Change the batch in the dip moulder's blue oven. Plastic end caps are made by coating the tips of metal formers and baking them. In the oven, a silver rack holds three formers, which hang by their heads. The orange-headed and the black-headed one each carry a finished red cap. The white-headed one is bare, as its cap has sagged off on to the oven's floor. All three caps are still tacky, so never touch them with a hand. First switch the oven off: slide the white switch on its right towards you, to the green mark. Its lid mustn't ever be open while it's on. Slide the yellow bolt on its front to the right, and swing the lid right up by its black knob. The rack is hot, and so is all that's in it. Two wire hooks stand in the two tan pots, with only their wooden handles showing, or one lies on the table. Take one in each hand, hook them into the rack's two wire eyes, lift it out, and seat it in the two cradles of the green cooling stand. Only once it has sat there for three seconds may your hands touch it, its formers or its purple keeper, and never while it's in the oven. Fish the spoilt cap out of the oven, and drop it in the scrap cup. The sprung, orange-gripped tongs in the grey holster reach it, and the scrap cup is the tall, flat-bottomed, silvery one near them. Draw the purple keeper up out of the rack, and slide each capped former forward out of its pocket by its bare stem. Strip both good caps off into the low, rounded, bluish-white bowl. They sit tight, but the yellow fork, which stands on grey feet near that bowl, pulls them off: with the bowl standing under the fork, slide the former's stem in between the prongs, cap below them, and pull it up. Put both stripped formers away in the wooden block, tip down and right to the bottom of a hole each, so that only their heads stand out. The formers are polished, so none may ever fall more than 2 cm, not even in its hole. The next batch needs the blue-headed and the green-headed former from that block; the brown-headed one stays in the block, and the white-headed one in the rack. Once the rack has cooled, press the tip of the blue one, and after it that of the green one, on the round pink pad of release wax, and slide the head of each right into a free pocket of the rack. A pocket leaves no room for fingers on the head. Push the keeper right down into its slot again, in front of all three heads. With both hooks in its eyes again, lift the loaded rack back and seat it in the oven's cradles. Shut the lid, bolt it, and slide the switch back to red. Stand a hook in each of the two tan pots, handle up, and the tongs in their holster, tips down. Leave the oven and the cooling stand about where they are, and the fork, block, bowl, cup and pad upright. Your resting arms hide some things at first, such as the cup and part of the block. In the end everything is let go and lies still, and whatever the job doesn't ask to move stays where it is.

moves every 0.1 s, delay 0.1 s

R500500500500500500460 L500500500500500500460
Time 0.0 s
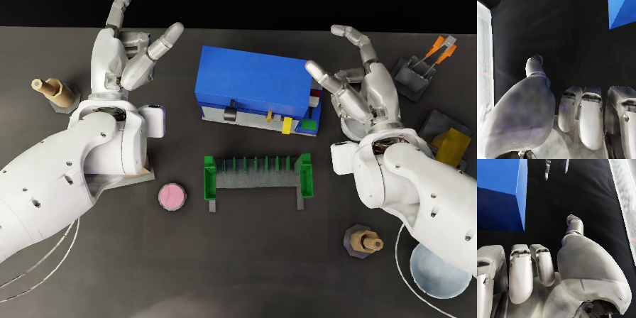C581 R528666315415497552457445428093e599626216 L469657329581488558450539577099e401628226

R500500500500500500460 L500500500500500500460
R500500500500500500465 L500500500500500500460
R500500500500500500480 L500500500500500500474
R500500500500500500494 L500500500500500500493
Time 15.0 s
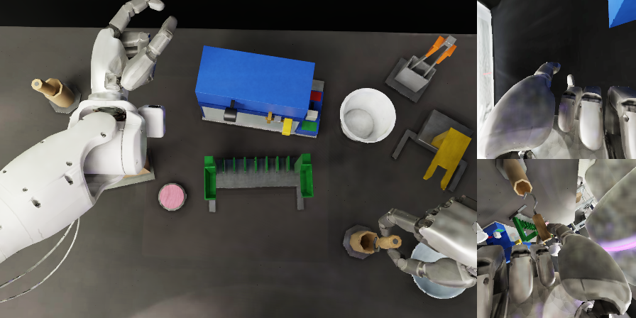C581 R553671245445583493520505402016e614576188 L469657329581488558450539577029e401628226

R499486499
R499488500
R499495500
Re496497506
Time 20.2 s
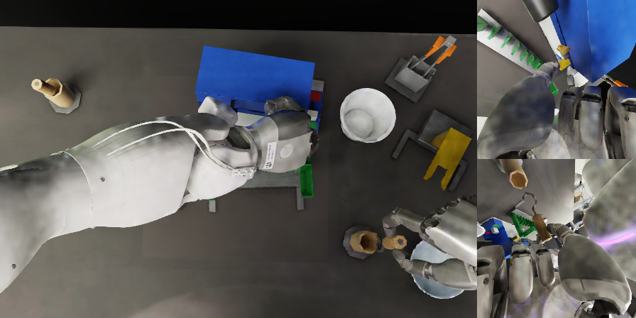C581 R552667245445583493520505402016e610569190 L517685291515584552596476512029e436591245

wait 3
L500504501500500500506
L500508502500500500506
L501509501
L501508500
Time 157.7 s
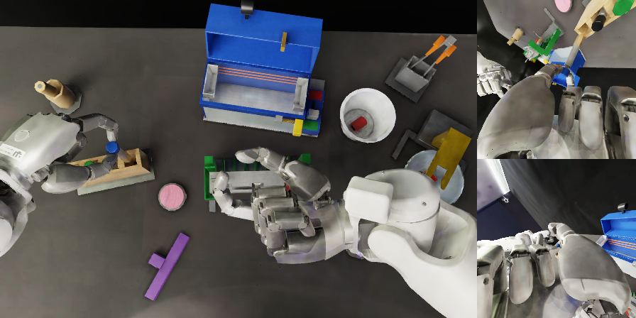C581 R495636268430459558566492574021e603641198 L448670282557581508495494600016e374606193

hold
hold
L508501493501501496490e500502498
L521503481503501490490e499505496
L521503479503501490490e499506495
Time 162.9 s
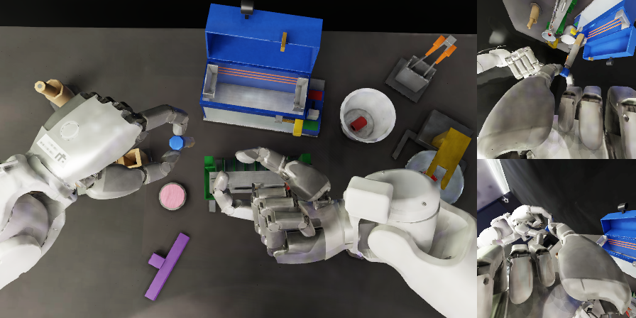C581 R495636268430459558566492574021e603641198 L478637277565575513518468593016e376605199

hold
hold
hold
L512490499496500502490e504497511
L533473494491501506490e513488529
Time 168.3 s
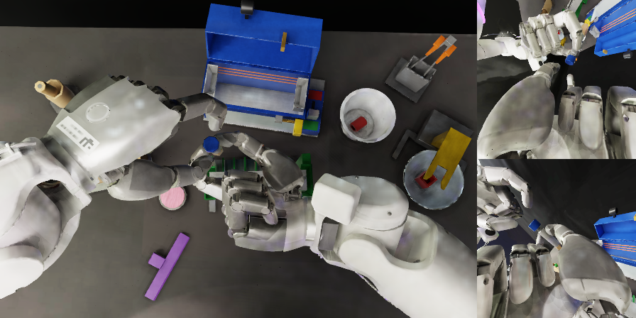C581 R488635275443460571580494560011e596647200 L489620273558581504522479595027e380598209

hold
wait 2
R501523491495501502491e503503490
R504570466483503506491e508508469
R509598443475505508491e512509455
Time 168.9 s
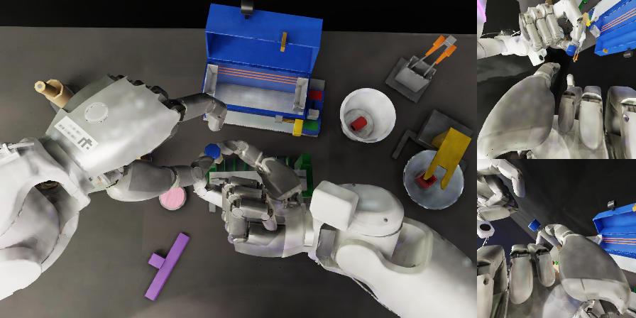C581 R489649268446466577581505559011e598649195 L489620273558581504522480595027e380598209

R509576448480505506491e509504464
R504531476492502502491e504501485
R501505496
hold
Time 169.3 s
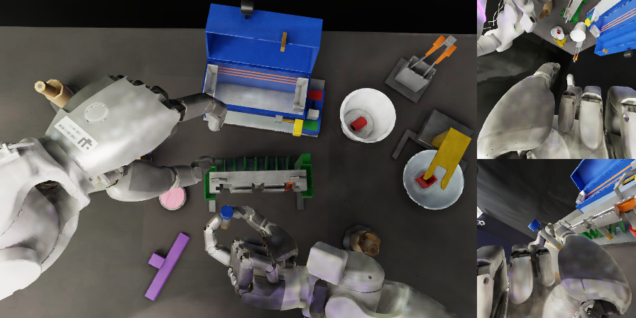C581 R491668255451477584582519553011e600651185 L489620273558581504522480595028e380598209

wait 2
R501508503501503499491e497503499
R501525508504508496491e490511498
R501541510508512494491e482518497
R499547506510512493491e477520496
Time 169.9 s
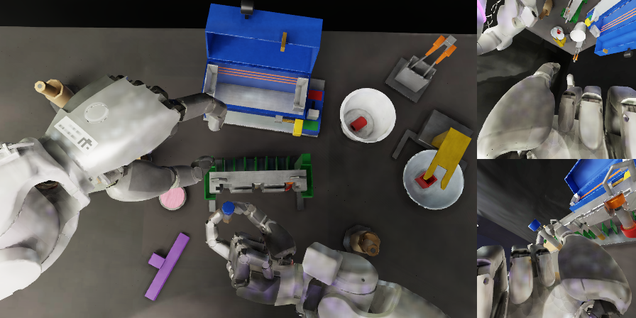C581 R492679259459473587589510545011e596654184 L489620273558581504522480595028e380598209

R496540500509509493491e478518496
R497525498506506496491e486511497
R499509499502502499491e494504499
hold
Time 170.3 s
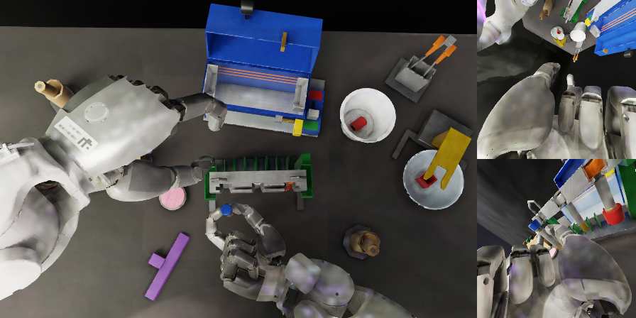C581 R491690258465468588593500537011e590660183 L489620273558581504522480595028e380598209

hold
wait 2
R499499504500503500491
R500499509500505499491
R500499510500505499491
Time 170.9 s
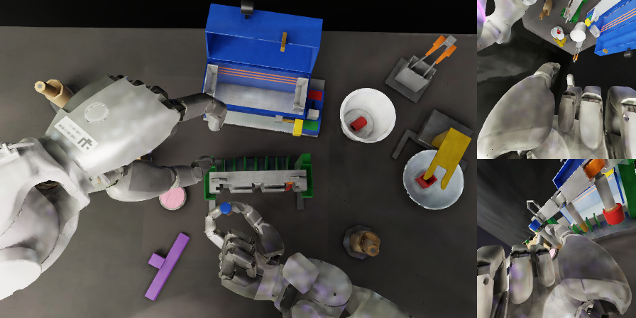C581 R491690260468468589594500533011e589660183 L489620273558581504522480595028e380598209

R500499509500505500491
R501500508499505500491
R501500507499504499491
R500500505
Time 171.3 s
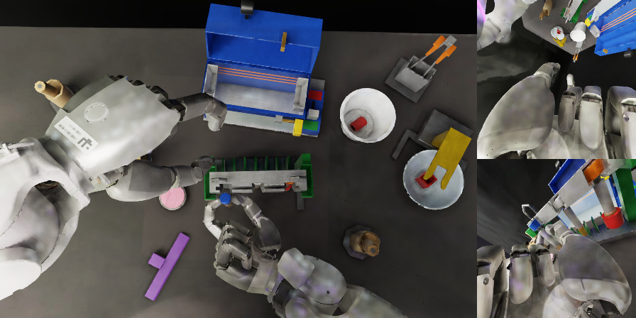C581 R491690263474469591596499527011e587662183 L489620273558581504522480595028e380598209

R500500505500503500491
R501501505500503500491
R500502504500502500491
R500501504500502500491
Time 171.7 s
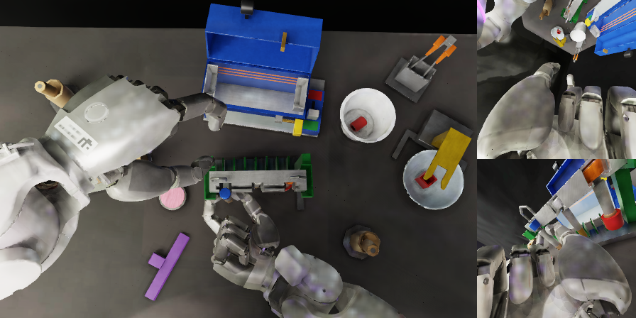C581 R491690265477469592597499524011e585662183 L489620273558581504522480595028e380598209

R500500504500502500491
R501500505500502500491
R501500504500502500491
R500500504500502500491
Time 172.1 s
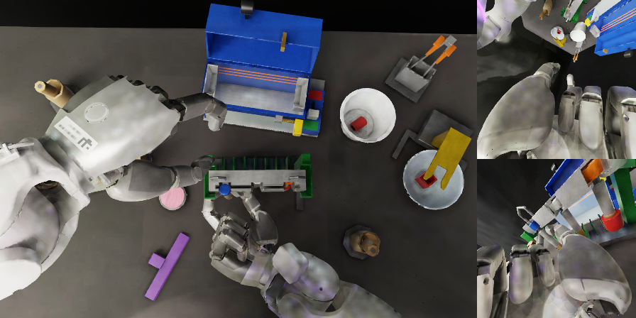C581 R491690267479469593598499521011e584663183 L489620273558581504522480595028e380598209

R500500504500502500491
R501500504500503500491
R501500504
R500500503
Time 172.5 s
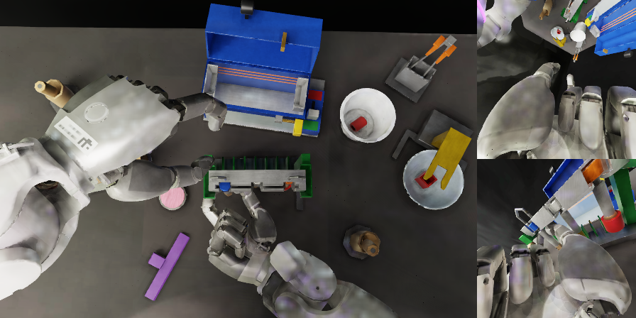C581 R491691268482469593598499518011e583664184 L489620273558581504522480595028e380598209

R500500503500502500491
R501500504
R501500504500502500491
R500500504
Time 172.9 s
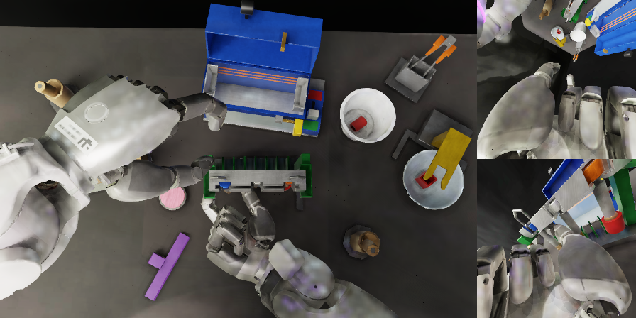C581 R491690269484469594599499516011e582664184 L489620273558581504522480595028e380598209

R500500503500502500491
hold
hold
hold
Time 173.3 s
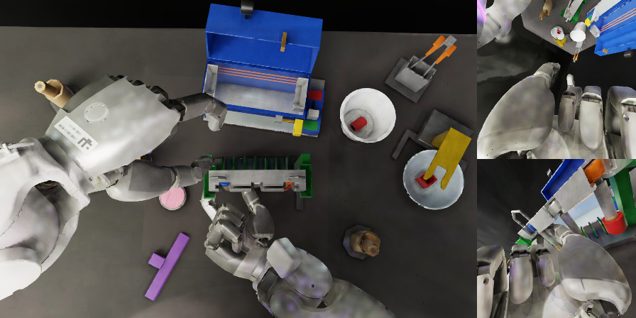C581 R491690270486469594599499515011e581665184 L489620273558581504522480595028e380598209

hold
R500500502
R500500503500502500491
hold
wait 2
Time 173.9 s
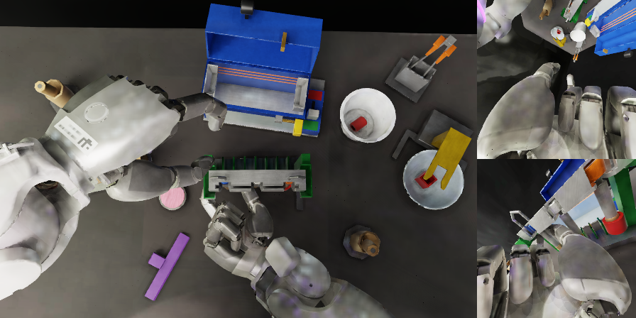C581 R491690271487469594599499513011e581665184 L489620273558581504522480595028e380598209

hold
R500500500500500500514
R500500500500500500514
R500500500500500500510
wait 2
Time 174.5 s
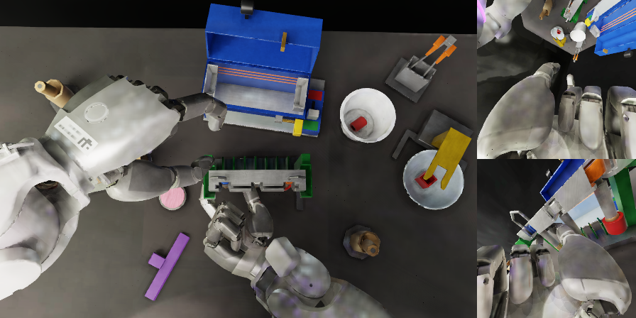C581 R491690271487469594599499513021e582664184 L489620273558581504522480595028e380598209

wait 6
R499500489500493500500e509496498
R498501466500481500500e525487495
R500503462499480500500e527485495
R502503482499491500500e512493498
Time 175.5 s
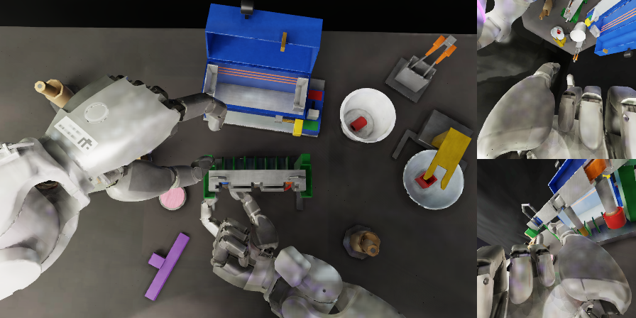C581 R491691260468469590594499533021e587662183 L489620273558581504522480595028e380598209

R501501497
hold
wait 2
R516501500500505500500e505498492
R552501500500515501500e518491474
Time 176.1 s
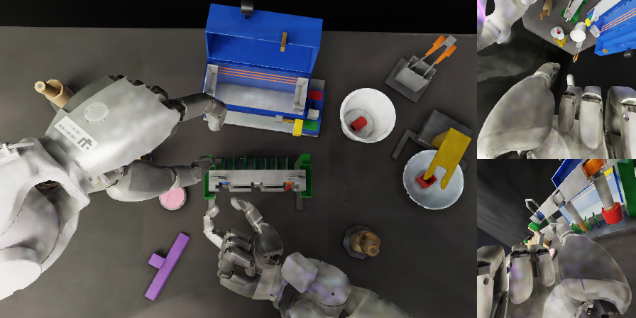C581 R494691259470469590595500531021e591659180 L489620273558581504522480595028e380598209

R577501498501521501500e526484464
R562501495501516500500e520485473
R525501496500506500500e508493489
R504500499
